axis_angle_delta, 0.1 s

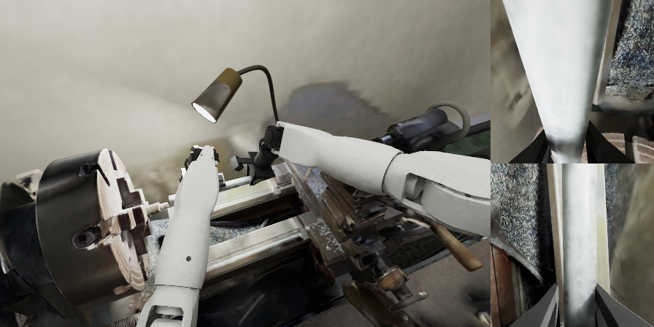R 703 42 121, 0 37 -93, 95 29 11, 28. L 639 253 112, 7 36 -93, -94 -29 -18, 28. Base. Camera 158 62 778, 69 0 -73, 0 -100 0

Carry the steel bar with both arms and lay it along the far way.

right position: 2.9 0.8 0.2; rotation: -0.14 -0.30 0.94 3.1; gripper: 0.0
left position: 1.9 0.5 -0.1; rotation: -0.10 -0.27 0.96 3.0; gripper: 0.0
base: 0.0 0.0 0.0
